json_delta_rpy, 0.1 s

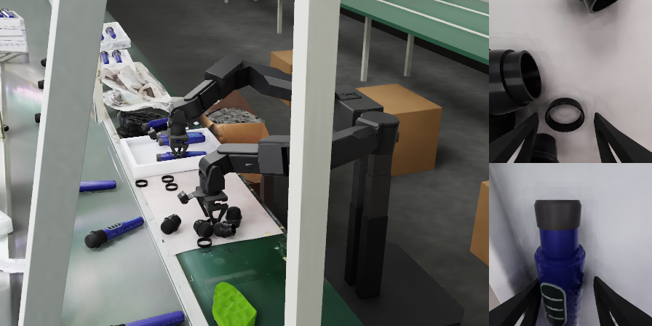R 652 -271 41, 4 -1 -100, -9 -100 0, 53. L 651 188 26, 1 -1 -100, 12 -99 1, 60. Base. Camera 1097 1864 995, -28 -87 -41, -95 31 0

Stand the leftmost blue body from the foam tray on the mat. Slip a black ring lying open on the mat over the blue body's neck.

{"left": {"position": {"x": -0.8, "y": 0.3, "z": -2.7}, "rotation": {"roll": 0.0, "pitch": 0.3, "yaw": 0.1}, "grip": 0.61}}
